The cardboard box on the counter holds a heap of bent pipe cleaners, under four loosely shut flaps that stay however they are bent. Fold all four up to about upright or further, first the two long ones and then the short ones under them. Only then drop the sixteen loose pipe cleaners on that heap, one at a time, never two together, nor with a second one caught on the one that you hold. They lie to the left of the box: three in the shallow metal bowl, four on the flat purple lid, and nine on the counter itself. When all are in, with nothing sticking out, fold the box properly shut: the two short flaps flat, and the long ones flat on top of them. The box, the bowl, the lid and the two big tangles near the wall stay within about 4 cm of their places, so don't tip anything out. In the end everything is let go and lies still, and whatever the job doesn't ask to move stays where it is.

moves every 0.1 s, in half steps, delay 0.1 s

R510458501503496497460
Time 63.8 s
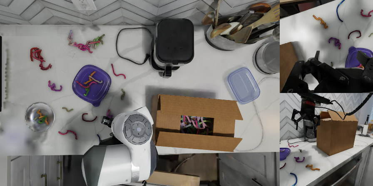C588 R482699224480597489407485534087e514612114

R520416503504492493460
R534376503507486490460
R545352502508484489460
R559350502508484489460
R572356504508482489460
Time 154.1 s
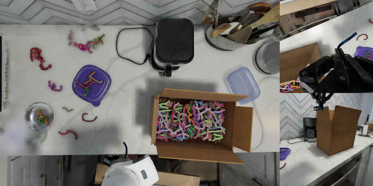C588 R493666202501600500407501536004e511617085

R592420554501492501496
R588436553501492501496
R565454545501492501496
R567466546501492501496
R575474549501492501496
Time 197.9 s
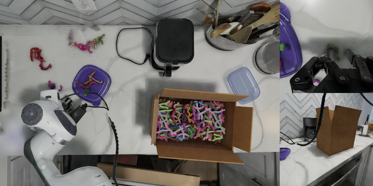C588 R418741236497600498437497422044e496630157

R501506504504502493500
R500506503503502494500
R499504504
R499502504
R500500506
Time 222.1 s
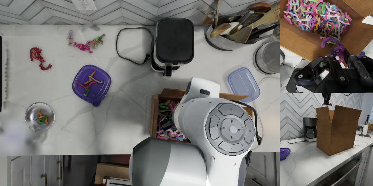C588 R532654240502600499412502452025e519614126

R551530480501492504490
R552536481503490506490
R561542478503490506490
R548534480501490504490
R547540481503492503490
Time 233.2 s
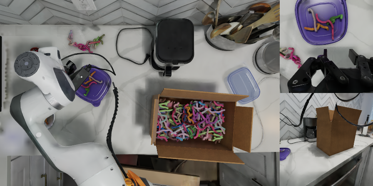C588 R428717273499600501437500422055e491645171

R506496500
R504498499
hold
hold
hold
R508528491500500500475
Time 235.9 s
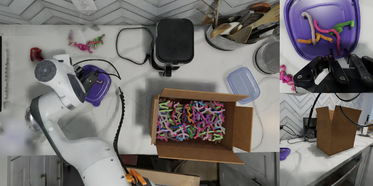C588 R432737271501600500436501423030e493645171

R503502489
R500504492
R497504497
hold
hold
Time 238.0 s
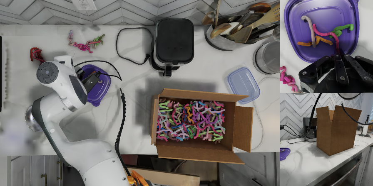C588 R433737270500600501436500423005e494643170

R501502496
R501500496
R501500496
R500454497
R500406497
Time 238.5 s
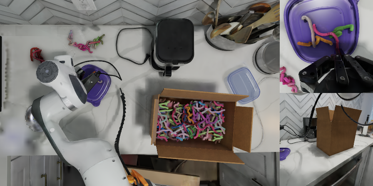C588 R433738270500600500436500423005e494644171

R499362499
R500336497
R500374494
R500426494
R500474494
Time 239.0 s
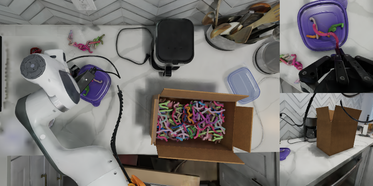C588 R433716270500600499436500423005e494641168

R499498496
R499502496
hold
hold
hold
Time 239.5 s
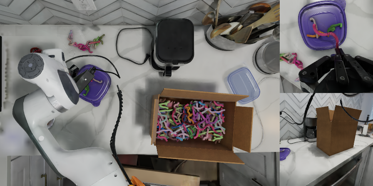C588 R433714270500600499436499423005e494641168

hold
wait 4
R534462488
R565428477
R590398465
R607382454
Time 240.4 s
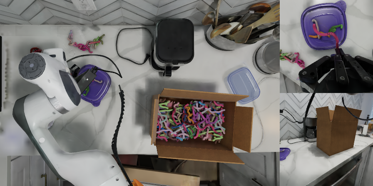C588 R436709270500600500437500423005e496638166

R613380448
R610386445
R608392447
R607396448
R607400451
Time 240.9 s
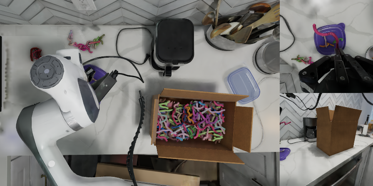C588 R456685263500600500436500423005e504626154

R607402454
R609404455
R609406455
R613410457
R614412458
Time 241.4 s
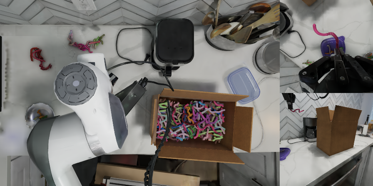C588 R477665255500600500436500423005e510620144

R604426462
R593440468
R582452474
R556468483
R559476483
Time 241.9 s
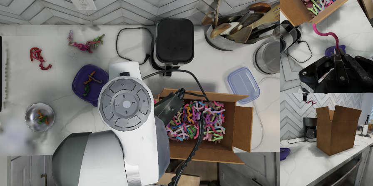C588 R495653248500600500436500423005e514616136

R565482480
R579482474
R565488477
R566502473
R568518468
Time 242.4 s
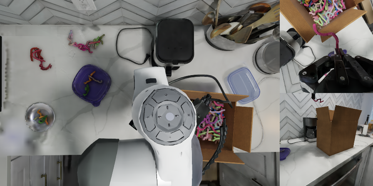C588 R509648244500600500436500423005e516615133

R575530464
R558526473
R554540477
R549554478
R554568477
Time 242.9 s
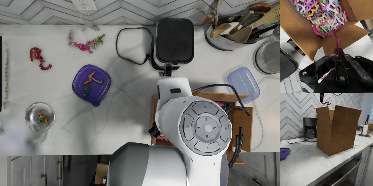C588 R522652239499600498436498423005e518614126

R541556481
R538564481
R534570483
R534578483506498497495
R528566486
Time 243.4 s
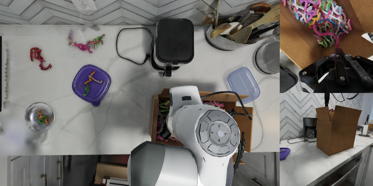C588 R529662235499600498436498423005e519613120

R524560487
R521550490
R518546493
R518540496
R517532500
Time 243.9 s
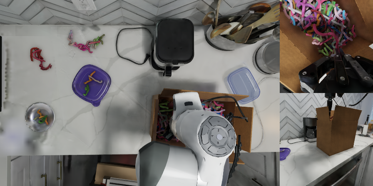C588 R533675232498600498437498423005e519612116

R516526501
R514520503
R513518504
R513516504
R513518504
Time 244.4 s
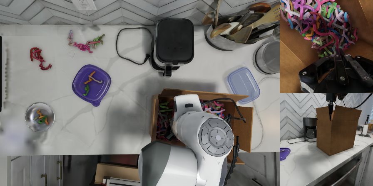C588 R535680231498600499437498423005e519612114

R511512506
R511508506
R510502507
R509500508504500496495
R509498508503500494495
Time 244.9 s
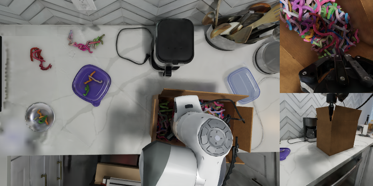C588 R535682230498600499437497423005e519612114

R509498508
R507498507
R506500506
R504500504
hold
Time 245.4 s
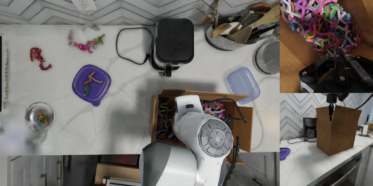C588 R536682231499600500437500423005e519612114

hold
hold
hold
hold
R490454507500500500540
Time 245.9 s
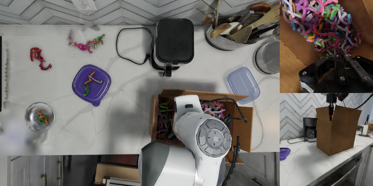C588 R537682231500600500437500422005e518612114

R482406513500500500540
R466366523499500501540
R455346531499500501539
R433358549496498501529
R414376564494498503520
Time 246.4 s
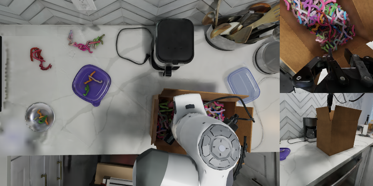C588 R533664233501600503439503421040e518612115

R403424573493498504510
R402464574493498504500
R406490570490500504500
R428498550490502504500
R432510543493502504500
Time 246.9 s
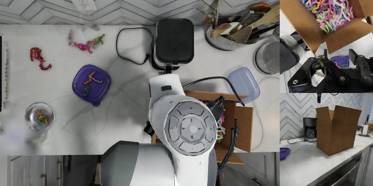C588 R518652243502600503441504419055e517614127

R431520539494500503500
R423530539
R431524533
R434532536497500503500
R435540537
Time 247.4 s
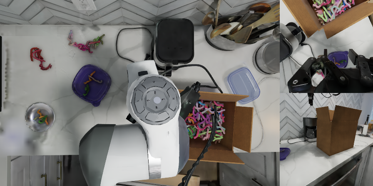C588 R505658250501600500443501418055e516616136

R430548540
R439540533499502501500
R439546530500500500500
R438552529
R435560529499500499500
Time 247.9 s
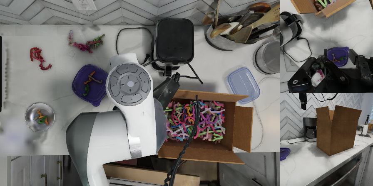C588 R495667256499600500445500416055e514618141

R446550520
R446556520
R445560522500502500500
R438568523501500499500
R449556517
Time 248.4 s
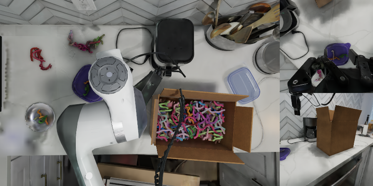C588 R485677261499600500447500415055e512620146

R448558516
R445562516499502499500
R439568519499500499500
R449558515
R448560516
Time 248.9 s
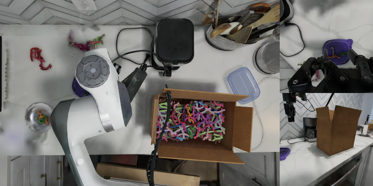C588 R476689264499600500449500414055e510623150

R446564517500502497500
R441570520500500497500
R451558516
R446560517
R445562522499502499500
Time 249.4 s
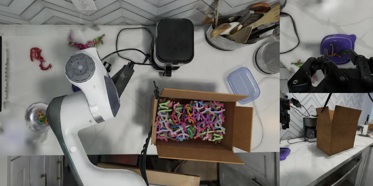C588 R467699267499600500451500413055e508626155

R441564523
R446554523499502499500
R451548524
R455540526
R459534524
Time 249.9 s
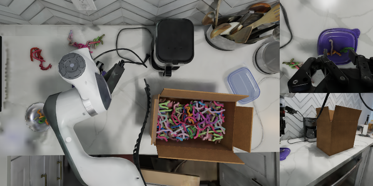C588 R459711270499600500452499412055e505630161

R463530523
R466526520
R472520517
R473518516
R475516514
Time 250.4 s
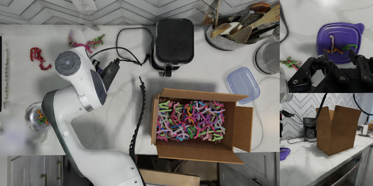C588 R454716272499600499452499412055e503634164

R475516514
R476516513
R477512512
R482508510
R485504507
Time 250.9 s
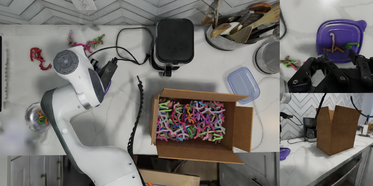C588 R452719274499600499452499412055e502636166

R487502507
R487502507
R490502504
R494504503
R500502500
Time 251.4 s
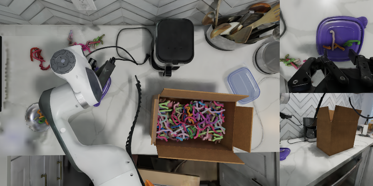C588 R450719275499600500451500413055e501637167

R506500497
R507498496
R506496494
R501498496
R501498496
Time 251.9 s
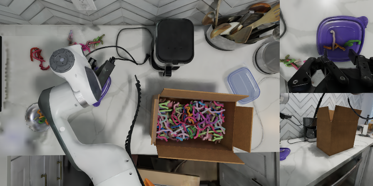C588 R450719275500600500450500413055e501638168

hold
hold
hold
R506528494500488500472
R511556491500478500472
R517576489501472501475
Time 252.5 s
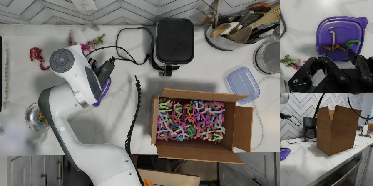C588 R450720274500600499452499413046e501638168

R516568496503476503485
R514564497503480503495
R511552500503484503500
R507548501504486501500
R506542503506488503500
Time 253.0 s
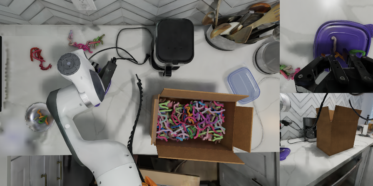C588 R452731273501600498460499408026e501638168

R504538501504490504500
R504532501504490504500
R506530503504490504500
R504528504504490504500
R504528504503492503500
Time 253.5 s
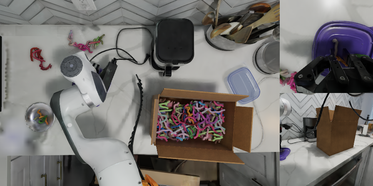C588 R453736273501600498463499407026e501639169

R503526503503492503500
R503520503504492504500
R501514504504492504500
R501510504504494504500
R501508504504494504500
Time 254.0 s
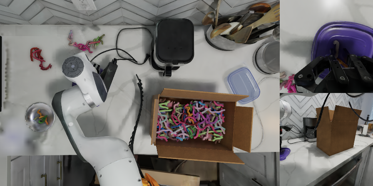C588 R453739272502600498464499407026e501640170

R503508503504494504500
R503508500503494503500
R501504499
R499498496
R499496496
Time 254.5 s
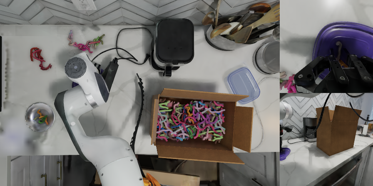C588 R454741273500600500467500406026e502640170

R499496496
R501496496
R501496499
hold
hold
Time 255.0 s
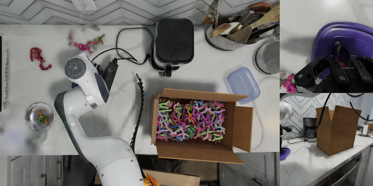C588 R453741273500600500468500405026e502639170

hold
hold
hold
R500500500500502500474
R500500500500502500474
R500500500500502500477
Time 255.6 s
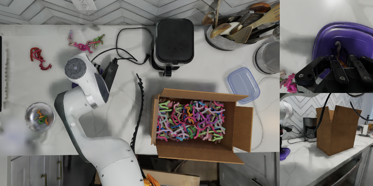C588 R453740273500600500467500405018e502639170

R500500500500502500487
R500500500500502500493
R500500500500502500494
R500500500500502500494
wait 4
R499454499
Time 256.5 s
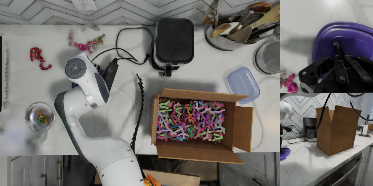C588 R453740273500600500467500406006e502639169

R499406499
R490388501
R480386503
R468400505
R459416507
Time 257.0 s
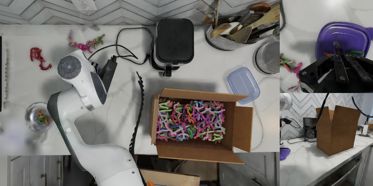C588 R453725274501600502467503406006e502636166

R465448507493500501494
R473474507493500501494
R480496509494500503494
R483508509
R485510507
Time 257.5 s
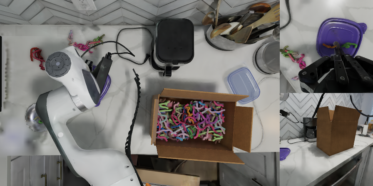C588 R450715274501600502467503406006e501635165

R485506507
R485500507
R486494509
R490490507
R496490504
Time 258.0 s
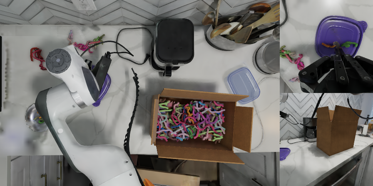C588 R449717274500600500466500406006e501638168

R500494503
hold
hold
R503502497
R503502497
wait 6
R532466484
R561430473
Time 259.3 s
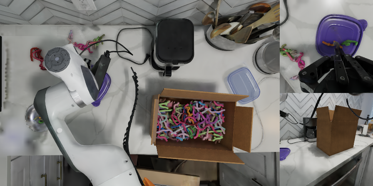C588 R448716275500600500466500406006e501637167

R587394460
R601372448
R604366443
R603370438
R599378440
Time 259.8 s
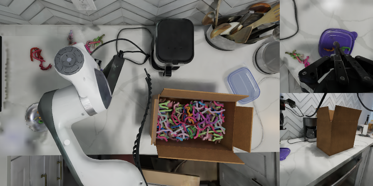C588 R463697270499600500466500406006e506629159

R599382443
R600386444
R601388445
R606392447
R607394448
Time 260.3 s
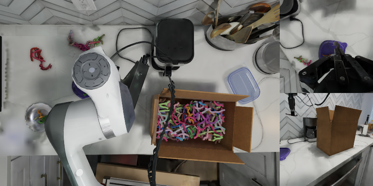C588 R479676262500600500466500406006e511622149

R613400448
R616404451
R609424455
R597442461
R589456464
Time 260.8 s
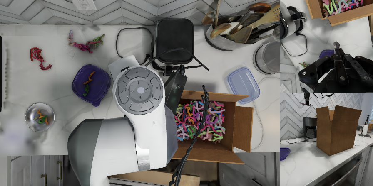C588 R501658252500600500466500406006e515617139

R563472475
R565486471
R570496468
R583500461
R568500465
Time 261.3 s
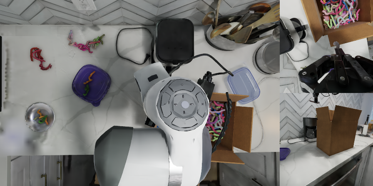C588 R516653247500600500466500406006e517616134

R568512463
R566526461
R576536460
R561532470
R559540471
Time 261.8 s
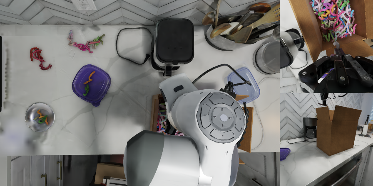C588 R530656241500600498466498406006e519614129

R556548471506498500495
R559558468506498500494
R548548474506498500494
R548554474507498499494
R548560474507498499495
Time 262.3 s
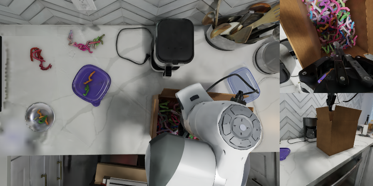C588 R540665236499600497466497406006e519613123

R551566471507498499495
R544556476506498497495
R541550478506498497495
R534542483506498497495
R532538484507496496495
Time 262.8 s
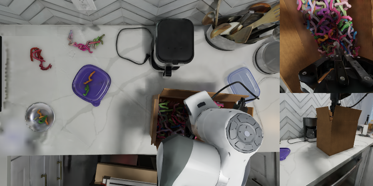C588 R547675232498600497466497406006e519613119

R531532488507496496495
R527526490507498496495
R525518491507498496494
R524514493504498496495
R523512494504498496495
